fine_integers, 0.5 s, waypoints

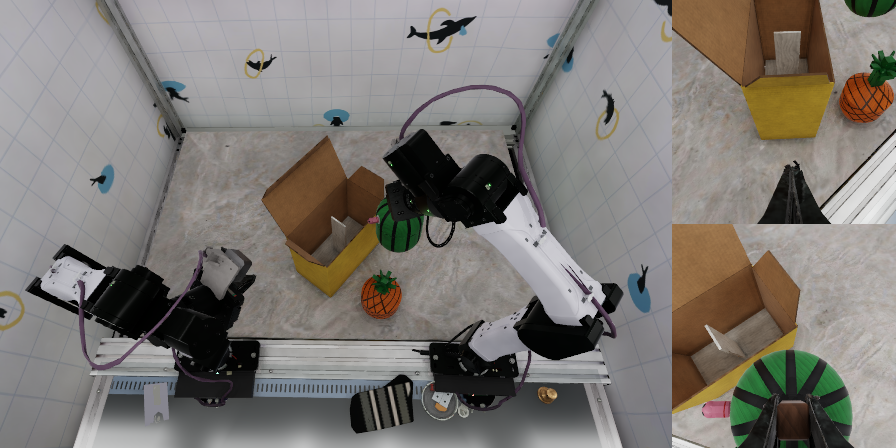R 236 -115 361, 58 17 -80, 29 -96 0, 15. L 85 174 301, 62 -53 -58, -64 -77 1, 0. Camera -165 -14 946, 50 4 -87, 2 -100 -3
23620,-11489,36055,-28643,-4204,-9604,1477,8516,17396,30092,23881,-8657,12244,0

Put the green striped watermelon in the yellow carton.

24016,-11649,38424,-28342,-3299,-11042,0,8471,17386,30093,23871,-8705,12326,0
